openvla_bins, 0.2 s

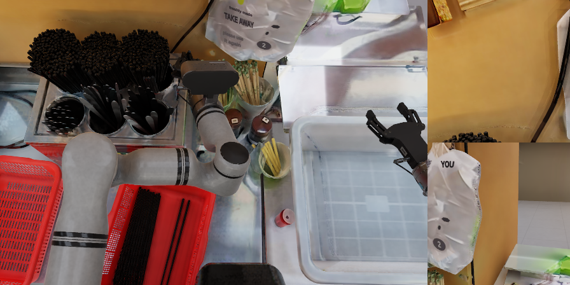R 374 -63 702, -22 -77 59, 97 -23 7, 66. L -62 -194 745, -28 -71 65, 93 -3 36, 5. Camera 975, 0 -35 -94

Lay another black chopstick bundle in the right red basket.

128 128 128 128 128 128 255 132 114 86 124 138 123 0
